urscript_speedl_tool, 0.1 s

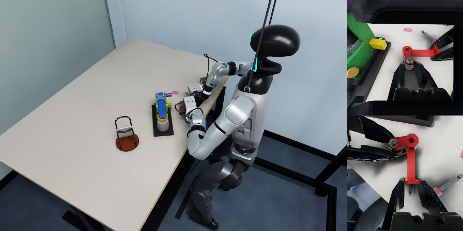R 114 827 861, -48 87 -14, -28 0 96, 24. L 63 820 809, -26 50 82, 96 2 29, 22. Camera 843, 0 73 69, 100 -1 0

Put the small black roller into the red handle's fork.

speedl(in_tool([0.000, 0.000, 0.000, 0.00, 0.00, 0.00]), a=5) # right
rq_move(255) # right
speedl(in_tool([0.004, 0.003, 0.000, 0.00, 0.07, 0.00]), a=5) # left
rq_move(139) # left
